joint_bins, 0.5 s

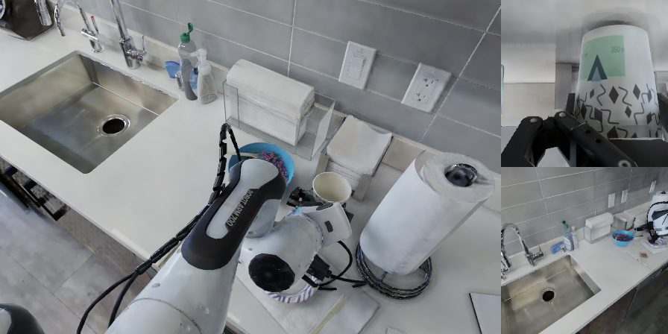R joints -74 78 60 -94 15 189 -88, 744 -357 69, 86 4 -52, -4 100 0, 77. Camera 290 -451 724, 51 36 -78, 58 -81 0

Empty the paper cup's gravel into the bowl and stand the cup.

128 130 129 129 126 129 127 255
